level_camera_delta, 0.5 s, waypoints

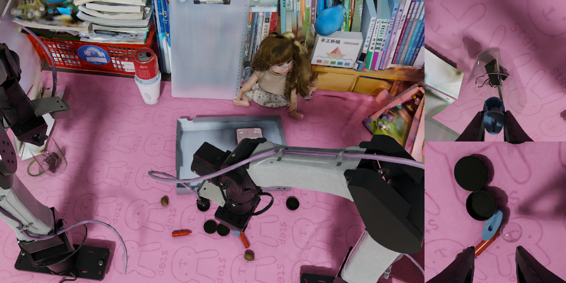R 55 772 334, 0 100 0, 48 0 88, 34. L -420 707 512, 0 100 -1, 63 -1 -78, 15. Camera 834, 0 81 58, 100 0 0

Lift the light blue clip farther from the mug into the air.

R499529498500499500499 L500500500501500500485
